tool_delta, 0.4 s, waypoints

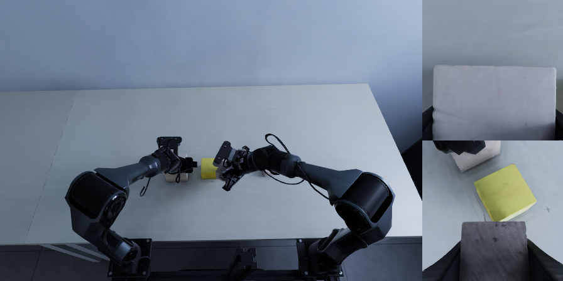R 36 805 377, -46 86 22, 45 1 89, 49. L -143 855 420, -2 94 35, 100 1 1, 79. Camera 911, -1 85 53, 100 2 0

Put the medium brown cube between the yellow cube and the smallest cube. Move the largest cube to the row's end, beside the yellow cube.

R474552489522504464486 L500500500500500500487
